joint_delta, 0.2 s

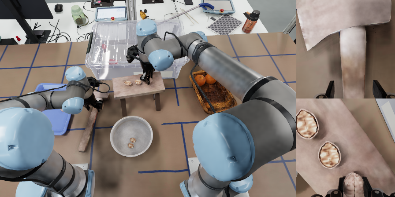R joints 109 -82 98 -106 -92 -41, 468 -75 212, 0 0 -100, 87 -49 0, 32. L joints -90 -96 -131 -44 90 13, 410 241 44, 0 0 -100, -23 -97 0, 60. Camera -82 -43 935, 52 -3 -85, -6 -100 -1

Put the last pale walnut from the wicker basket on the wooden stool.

R497496507492506497511 L499471486542500500501
